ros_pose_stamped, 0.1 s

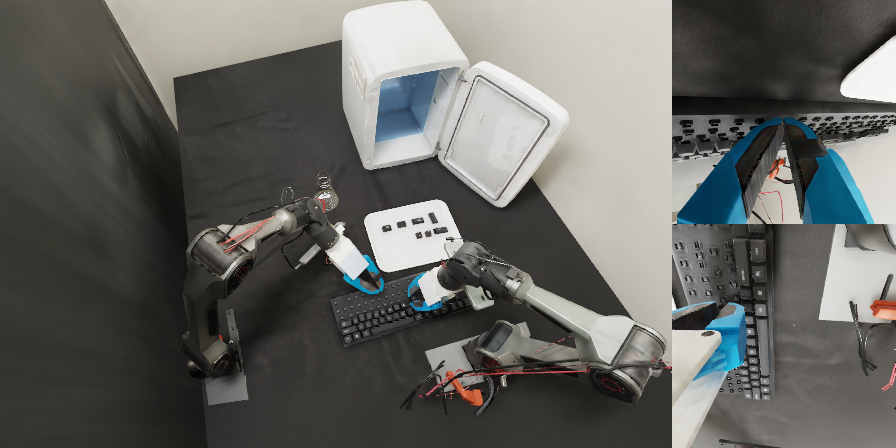R 136 -170 52, 5 6 -100, -96 -27 -6, 13. L 173 -76 31, -40 -56 -73, 64 -74 22, 0. Camera -135 26 955, 48 0 -88, -2 -100 -2
right_pose: {position: {x: 0.1357, y: -0.1698, z: 0.0521}, orientation: {x: -0.796, y: 0.603, z: 0.000, w: 0.039}}
right_gripper: {position: 0.0127}
left_pose: {position: {x: 0.1728, y: -0.0758, z: 0.0310}, orientation: {x: 0.885, y: 0.287, z: -0.294, w: 0.218}}
left_gripper: {position: 0.0000}

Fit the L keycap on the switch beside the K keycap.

right_pose: {position: {x: 0.1309, y: -0.1694, z: 0.0511}, orientation: {x: -0.794, y: 0.606, z: 0.000, w: 0.045}}
right_gripper: {position: 0.0085}
left_pose: {position: {x: 0.1718, y: -0.0720, z: 0.0090}, orientation: {x: 0.889, y: 0.293, z: -0.288, w: 0.201}}
